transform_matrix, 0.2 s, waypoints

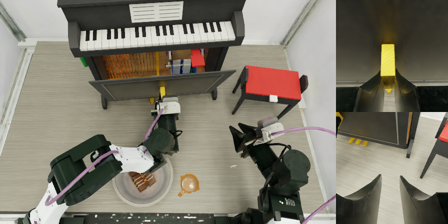R 272 -258 180, 91 40 -11, 40 -92 0, 30. L 400 -38 146, 98 11 14, 11 -99 -2, 14. Camera 12 -44 826, 43 -2 -90, 0 -100 2
right matrix: 0.103 0.399 0.911 0.272 0.042 -0.917 0.397 -0.258 0.994 -0.003 -0.111 0.180; gripper: 0.030
left matrix: -0.135 0.109 0.985 0.400 -0.031 -0.994 0.106 -0.038 0.990 -0.016 0.137 0.146; gripper: 0.014

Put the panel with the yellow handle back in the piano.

right matrix: 0.095 0.398 0.912 0.272 0.044 -0.917 0.396 -0.258 0.995 0.002 -0.104 0.182
left matrix: -0.141 0.110 0.984 0.414 -0.018 -0.994 0.109 -0.036 0.990 -0.002 0.142 0.149; gripper: 0.000
